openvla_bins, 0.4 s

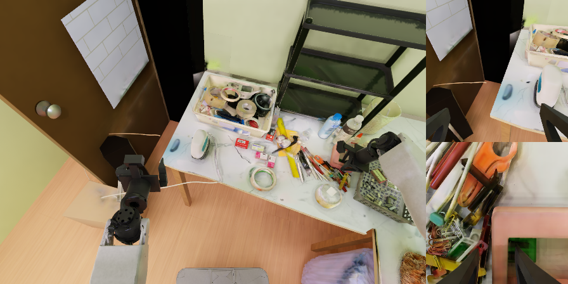R 552 98 887, -23 43 87, 41 -77 49, 34. L -203 62 652, -3 -63 78, 100 1 4, 89. Base. Camera 835, 1 -53 -85

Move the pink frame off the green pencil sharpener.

128 127 128 129 127 127 0 128 128 128 128 128 128 253 128 128 128
